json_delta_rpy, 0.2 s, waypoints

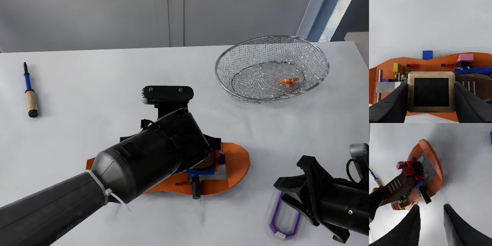R 270 -186 152, 52 52 -67, -47 -48 -74, 25. L 372 15 147, 50 11 -86, 2 -99 -11, 48. Camera 83 -6 643, 56 -2 -83, -3 -100 0

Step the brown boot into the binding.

{"right": {"position": {"x": -0.2, "y": 0.2, "z": 0.5}, "rotation": {"roll": 0.3, "pitch": 0.2, "yaw": 0.5}}, "left": {"position": {"x": -0.6, "y": 7.4, "z": -4.8}, "rotation": {"roll": -2.4, "pitch": 0.0, "yaw": 0.6}, "grip": 0.03}}
